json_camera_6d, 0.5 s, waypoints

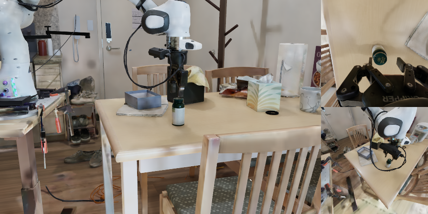R 63 -54 1209, -1 97 26, -36 -25 90, 68. Camera 382, 0 -97 -25
{"arm": {"position": [0.063, -0.054, 1.209], "rotation": [-0.935, 0.082, -0.346, -0.355, -0.247, 0.902], "gripper": 0.068}}

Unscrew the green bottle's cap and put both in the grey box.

{"arm": {"position": [0.073, -0.034, 1.211], "rotation": [-0.934, 0.099, -0.342, -0.356, -0.237, 0.904], "gripper": 0.068}}
